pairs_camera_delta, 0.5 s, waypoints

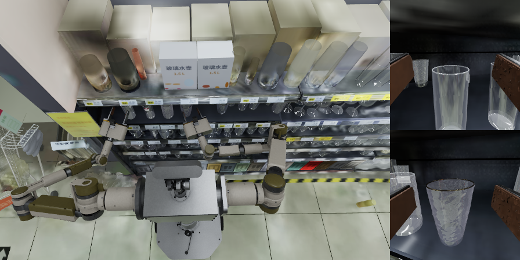R -27 -111 1293, -33 -83 44, 94 -30 15, 84. L -438 -111 1257, 26 -94 20, 96 24 -12, 84. Camera 1230, 0 -46 -89

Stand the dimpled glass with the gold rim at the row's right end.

done
